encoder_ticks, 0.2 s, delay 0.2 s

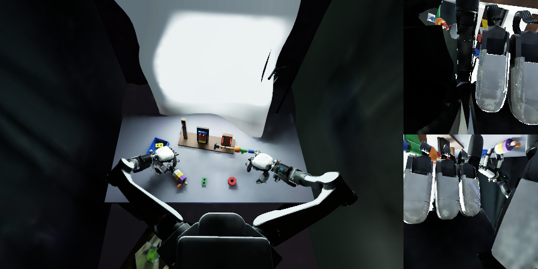R joints -64 -33 49 -22 50 -26, 311 -202 114, -45 62 -65, -81 -59 -1, 56, tips 41 117 75, 45 35 81, 22 79 11, 36 77 -2, 48 77 -19. L joints 69 -60 86 31 -64 19, 363 250 25, -40 -49 -77, 75 -66 3, 25, tips 20 -98 80, 21 -47 81, 16 -73 18, 32 -72 8, 49 -71 -4. Camera -127 50 1248, 51 3 -86, 6 -100 0
1316,1668,2611,1800,2616,1750,56,41,117,75,45,35,81,22,79,11,36,77,-2,48,77,-19,2835,1363,3026,2406,1320,2264,25,20,-98,80,21,-47,81,16,-73,18,32,-72,8,49,-71,-4

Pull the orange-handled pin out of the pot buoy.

1500,1617,2561,1653,2393,1786,47,42,115,74,45,36,81,22,79,11,36,77,-2,48,77,-19,2835,1363,3026,2406,1320,2265,10,20,-98,80,21,-47,81,16,-73,18,32,-72,8,49,-71,-4
